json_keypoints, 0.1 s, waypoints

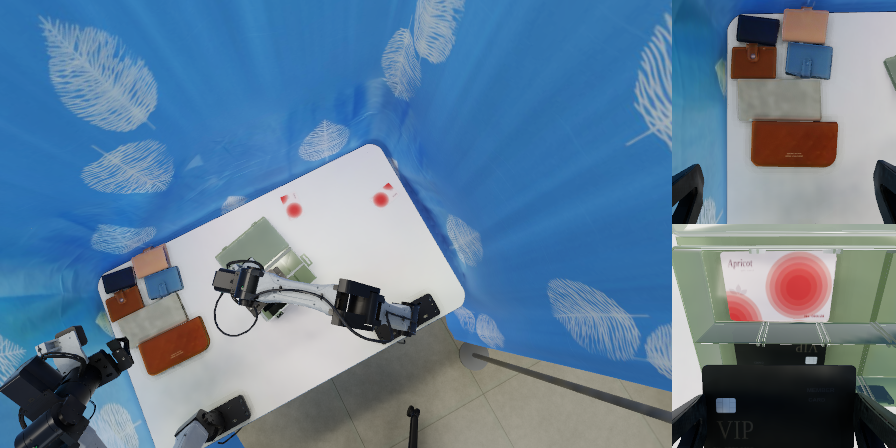R 244 8 93, -4 2 -100, 26 -97 -3, 84. L 268 356 321, 48 0 -88, 1 -100 0, 98. Camera 106 -144 1192, 20 -9 -97, -46 -89 -1
{"right": {"points": [248.2, 5.4, 212.9, 230.4, 57.9, 94.5, 256.9, -42.4, 91.5]}, "left": {"points": [211.0, 355.5, 426.8, 268.7, 296.6, 321.5, 267.5, 414.8, 321.1]}}

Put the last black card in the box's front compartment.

{"right": {"points": [243.1, 7.6, 190.4, 218.5, 52.5, 70.7, 245.4, -44.8, 71.2]}, "left": {"points": [211.0, 355.5, 427.0, 268.8, 296.6, 321.8, 267.6, 414.8, 321.4]}}
